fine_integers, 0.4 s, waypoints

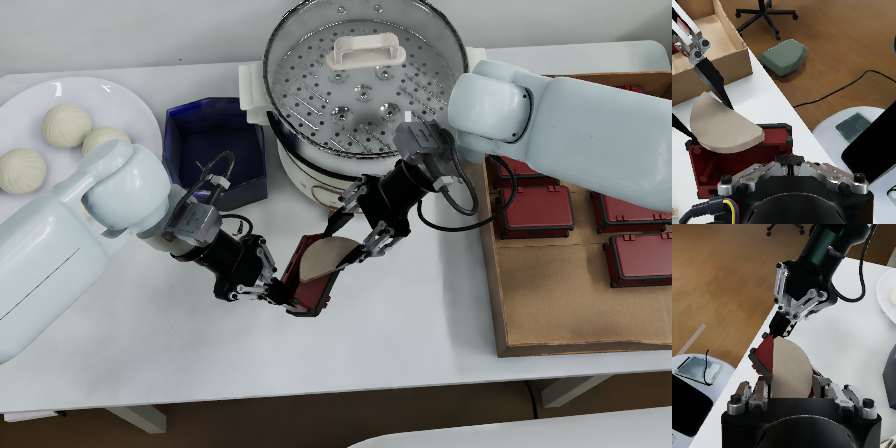R 436 -7 191, -24 62 -75, 94 34 -2, 45. L 381 54 146, -28 -58 -77, -87 49 -4, 3. Camera 91 18 1094, 39 -3 -92, -8 -100 0
43595,-663,19101,-14395,-20314,-5214,4525,38091,5383,14599,12544,-21782,5107,283

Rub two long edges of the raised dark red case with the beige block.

44568,-2537,20394,-14495,-20313,-5202,0,37964,5363,14540,12541,-21781,5087,0
